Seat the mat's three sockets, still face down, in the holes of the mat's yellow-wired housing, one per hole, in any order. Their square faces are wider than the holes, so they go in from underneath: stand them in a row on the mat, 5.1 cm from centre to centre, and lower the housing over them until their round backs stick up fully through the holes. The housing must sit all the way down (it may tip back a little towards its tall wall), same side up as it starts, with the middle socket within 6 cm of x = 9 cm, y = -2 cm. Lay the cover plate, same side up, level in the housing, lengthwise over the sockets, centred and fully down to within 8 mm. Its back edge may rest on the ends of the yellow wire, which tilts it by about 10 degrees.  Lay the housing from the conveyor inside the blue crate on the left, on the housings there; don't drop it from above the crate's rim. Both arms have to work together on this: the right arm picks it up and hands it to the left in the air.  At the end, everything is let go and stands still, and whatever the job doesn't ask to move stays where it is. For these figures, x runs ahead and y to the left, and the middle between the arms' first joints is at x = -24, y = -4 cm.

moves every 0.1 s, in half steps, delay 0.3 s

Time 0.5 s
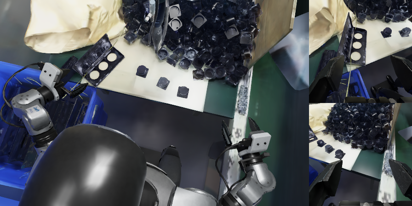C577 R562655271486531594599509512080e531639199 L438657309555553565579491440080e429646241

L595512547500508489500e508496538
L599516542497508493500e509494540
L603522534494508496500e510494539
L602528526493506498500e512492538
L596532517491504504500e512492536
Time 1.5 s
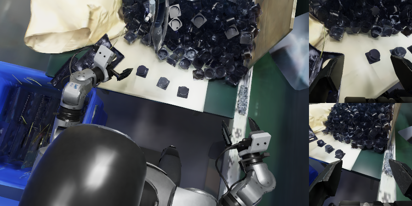C577 R562655271486531594599509512080e531639199 L475667323561555557575485435080e433644256

L538536492493498520500e511488528
L525534493494498519500e509488524
L517530494496498519500e508490521
L511520496497498516500e508492516
L506510500501498513500e508492514
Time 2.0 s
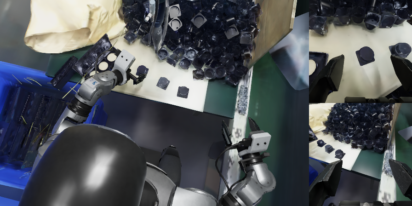C577 R562655271486531594599509512080e531639199 L484677321551567553577492436080e435642261

L503502503501498508500e504494511
L505496507e503496507
L504490509
L504488511
L504486511
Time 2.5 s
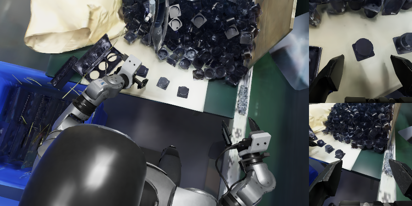C577 R562655271486531594599509512080e531639199 L485681319544573552578498437080e436640264

L504488511
L503490507
L502494506
L501494504
L501496504
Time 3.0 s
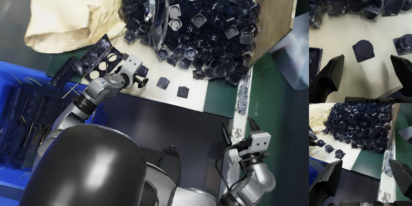C577 R562655271486531594599509512080e531639199 L485681320544573553578498437080e436640264

hold
hold
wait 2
L504514511500500500476
L510526520500500500476
L507526519500500500487
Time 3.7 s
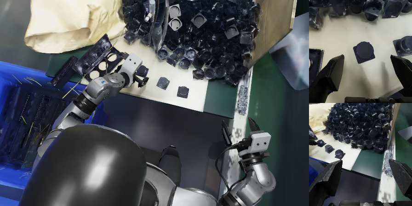C577 R562655271486531594599509512080e531639199 L485680320544572553578498438080e436640265

L504526511
L502524512
L506522511
L503520507
L503514503501502502471
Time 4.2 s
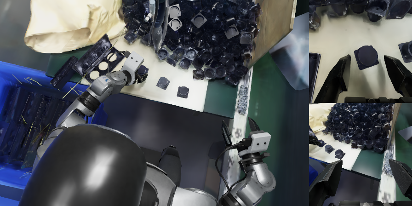C577 R562655271486531594599509512080e531639199 L487684324545572553579497438057e439640266

L503508501501502502471
L502504499501502502483
L499502498501502502489
L499502498501502502489
L499502498501502502489
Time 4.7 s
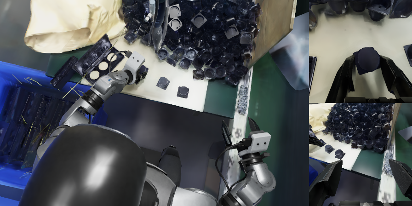C577 R562655271486531594599509512080e531639199 L487687325544572554579497438040e441639267

L499488498
L499472498
L499474498
L501482502
L501492502
